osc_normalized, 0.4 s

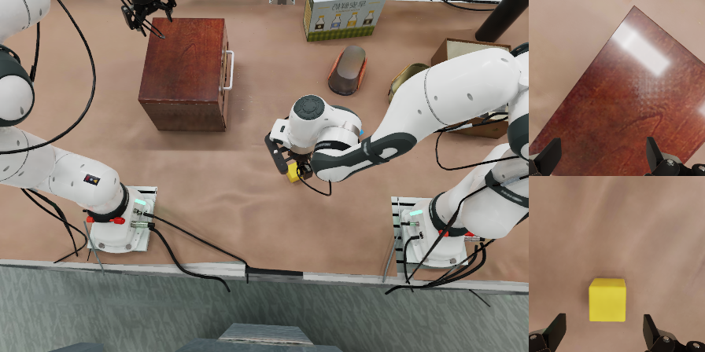R 150 -61 100, 0 0 -100, 89 45 0, 82. L 488 382 331, 0 0 -100, 63 -77 0, 88. Camera -248 27 1080, 34 2 -94, 4 -100 0

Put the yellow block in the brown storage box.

[0.004, 0.001, -0.201, 0.000, 0.000, 0.000, -0.86, 0.000, 0.000, 0.000, 0.000, 0.000, 0.000, -1.00]
